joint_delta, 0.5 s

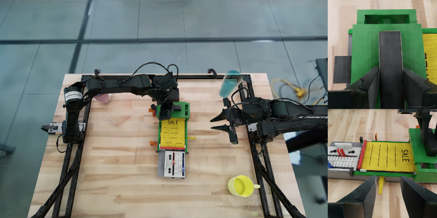R joints -2 39 32 -27 -3 -2, 6 -196 196, -1 85 -53, 100 1 -1, 26. L joints 17 119 95 -39 11 18, 124 -25 114, -3 -50 -87, -100 5 1, 23. Camera -262 10 937, 42 0 -91, 0 -100 -1

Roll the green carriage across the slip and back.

R500500500500500500499 L511507512492503512499
